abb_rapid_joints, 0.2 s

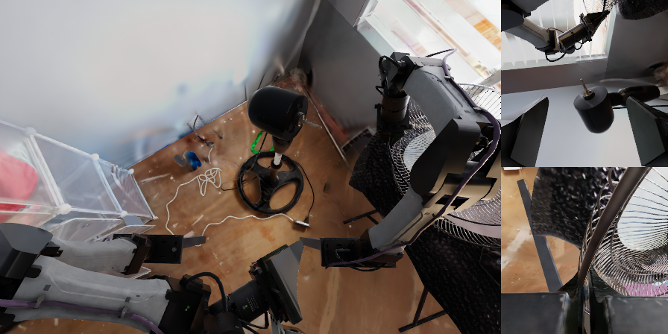R joints -6 118 92 -71 24 5, 317 -409 81, -16 -39 -91, -13 -90 41, 2. L joints -109 80 44 20 -47 76, 18 -83 241, 47 -86 -18, -12 14 -98, 87. Camera 57 -9 726, 27 2 -96, 2 -100 -2
T_ROB_R: MoveAbsJ [-6.0,118.1,91.8,-71.2,23.7,5.3], vmax, fine, tool0;
T_ROB_R: g_MoveTo 2.4;
T_ROB_L: MoveAbsJ [-109.4,80.2,44.4,20.3,-47.1,76.4], vmax, fine, tool0;
T_ROB_L: g_MoveTo 87.0;

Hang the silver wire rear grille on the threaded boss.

T_ROB_R: MoveAbsJ [-5.6,116.5,98.5,-78.9,23.4,5.7], vmax, fine, tool0;
T_ROB_R: g_MoveTo 0.0;
